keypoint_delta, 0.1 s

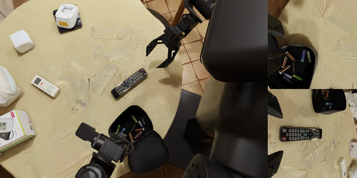R 84 866 348, -60 64 -47, -61 0 79, 75. L -61 820 -33, 3 100 1, 49 -3 87, 35. Camera 955, 0 97 24, 100 0 0

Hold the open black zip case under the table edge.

done
